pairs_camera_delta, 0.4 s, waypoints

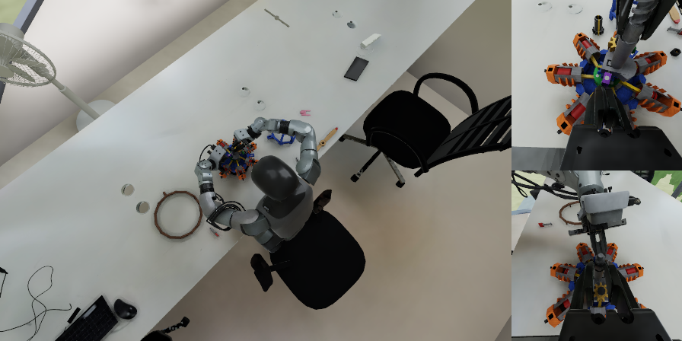R -100 -98 1176, -72 61 33, -54 -80 27, 13. L -141 -62 1228, 52 -33 79, 74 64 -22, 0. Camera 1235, -1 -30 -95

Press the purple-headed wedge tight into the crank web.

R: position x=+0 y=+0 z=+0 grip=-13 | L: position x=-1 y=+2 z=-7 rotation rx=+1.1 ry=+1.3 rz=+1.1
